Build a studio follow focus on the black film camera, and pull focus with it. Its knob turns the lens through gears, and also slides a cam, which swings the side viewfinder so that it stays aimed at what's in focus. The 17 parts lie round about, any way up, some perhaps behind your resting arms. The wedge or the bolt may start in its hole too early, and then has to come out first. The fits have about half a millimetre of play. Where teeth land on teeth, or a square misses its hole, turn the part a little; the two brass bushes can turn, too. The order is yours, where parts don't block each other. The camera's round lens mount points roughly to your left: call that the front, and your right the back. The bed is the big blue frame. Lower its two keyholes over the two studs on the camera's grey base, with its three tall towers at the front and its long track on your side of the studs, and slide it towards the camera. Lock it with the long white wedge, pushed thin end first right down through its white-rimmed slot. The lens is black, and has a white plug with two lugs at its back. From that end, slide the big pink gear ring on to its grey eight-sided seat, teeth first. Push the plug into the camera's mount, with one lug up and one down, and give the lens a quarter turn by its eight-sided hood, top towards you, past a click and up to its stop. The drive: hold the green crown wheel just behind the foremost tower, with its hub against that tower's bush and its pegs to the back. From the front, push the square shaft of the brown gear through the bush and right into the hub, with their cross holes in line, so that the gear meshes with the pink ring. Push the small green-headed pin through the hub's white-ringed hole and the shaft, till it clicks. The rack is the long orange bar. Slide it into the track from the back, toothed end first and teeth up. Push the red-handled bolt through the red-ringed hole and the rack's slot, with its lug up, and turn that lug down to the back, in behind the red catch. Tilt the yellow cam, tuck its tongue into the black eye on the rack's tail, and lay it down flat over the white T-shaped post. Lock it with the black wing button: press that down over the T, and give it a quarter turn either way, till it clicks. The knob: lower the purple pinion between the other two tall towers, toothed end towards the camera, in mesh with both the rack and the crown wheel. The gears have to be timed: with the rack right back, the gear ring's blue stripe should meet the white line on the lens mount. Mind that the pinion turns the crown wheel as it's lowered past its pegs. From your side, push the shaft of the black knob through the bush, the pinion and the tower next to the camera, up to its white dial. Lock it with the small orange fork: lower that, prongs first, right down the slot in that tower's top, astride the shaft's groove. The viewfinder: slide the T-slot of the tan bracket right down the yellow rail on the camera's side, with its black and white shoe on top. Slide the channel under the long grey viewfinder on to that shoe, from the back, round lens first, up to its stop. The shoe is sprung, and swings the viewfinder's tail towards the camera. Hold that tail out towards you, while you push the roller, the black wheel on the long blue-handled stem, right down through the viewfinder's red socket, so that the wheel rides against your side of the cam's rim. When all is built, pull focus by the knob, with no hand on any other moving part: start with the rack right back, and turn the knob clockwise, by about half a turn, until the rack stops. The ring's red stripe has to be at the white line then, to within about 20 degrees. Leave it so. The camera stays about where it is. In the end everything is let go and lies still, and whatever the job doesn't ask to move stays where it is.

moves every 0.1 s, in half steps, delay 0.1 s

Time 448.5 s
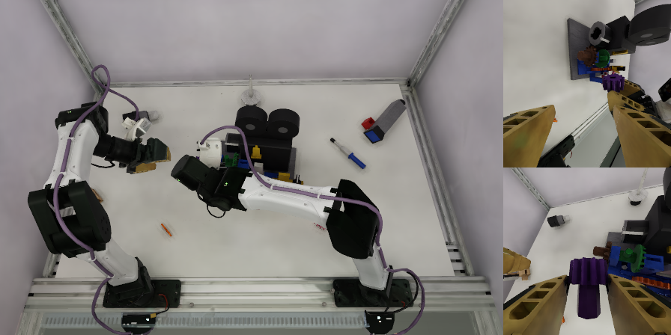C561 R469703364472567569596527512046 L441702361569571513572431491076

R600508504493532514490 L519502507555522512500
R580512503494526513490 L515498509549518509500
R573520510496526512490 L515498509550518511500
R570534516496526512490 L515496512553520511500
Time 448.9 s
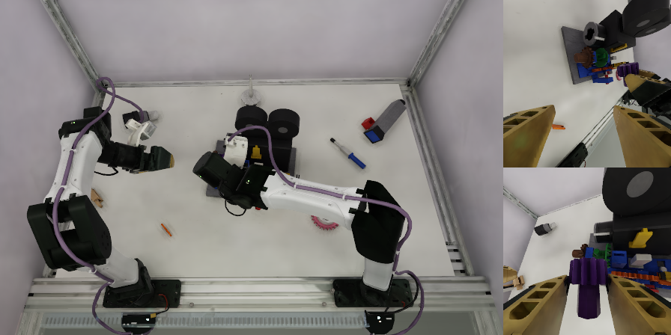C561 R483701365478568570595532499046 L443704360568571520573437474076

R563542516497522509490 L515498509547518510500
R548548514497518507490 L517496511553520511500
R528548506500512507490 L519496511558522512500
R516550499501508504490 L520496509564524514500
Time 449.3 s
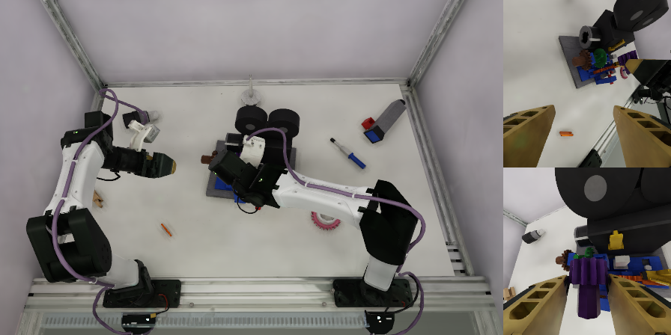C561 R493706367483569570594534490046 L444705360567570527573446459076

R515550493498506501490 L521492510568526513500
R509532496 L520492513571526514500
R506524498 L521490515571526514500
R506522498 L524488515571526514500
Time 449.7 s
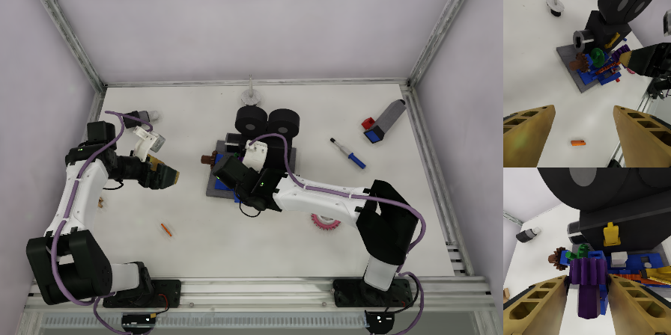C561 R494710367483570570593534489046 L445707360566566536571462440076

R508522497 L523484516573528513500
R508524497 L524484515573528513500
R508524497 L526482514573528510500
R508520497 L529478512573530510500
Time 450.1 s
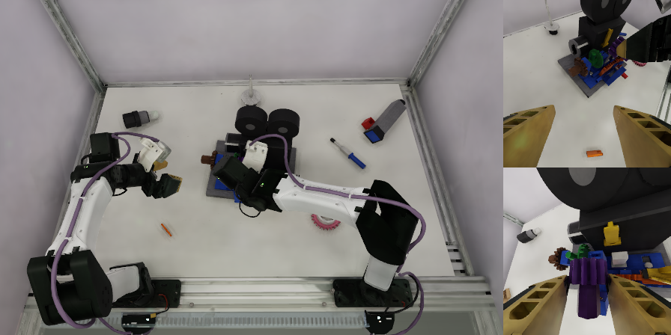C561 R494711367483570570593534488046 L447708361566561544565484426076

R504512499 L529474512575530509500
R503506501 L530470509576532508500
R500504500 L530470506576532508500
R500504500 L532468505578532509500
